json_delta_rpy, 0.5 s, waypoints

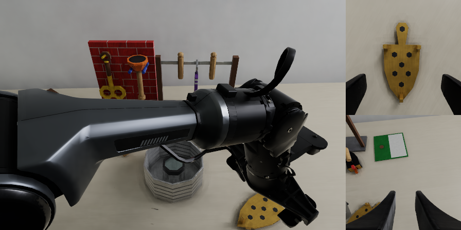R 246 -335 262, 71 -9 -70, -13 -99 -1, 23. L 245 -182 75, 13 -26 -96, -87 -48 1, 93. Camera 5 -20 452, 78 1 -62, 0 -100 -2

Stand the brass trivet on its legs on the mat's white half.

{"right": {"position": {"x": -0.3, "y": -1.5, "z": 2.0}, "rotation": {"roll": 0.1, "pitch": -0.1, "yaw": -0.5}, "grip": 0.24}, "left": {"position": {"x": 0.9, "y": 2.1, "z": -4.4}, "rotation": {"roll": 1.0, "pitch": 0.2, "yaw": 0.2}, "grip": 0.94}}
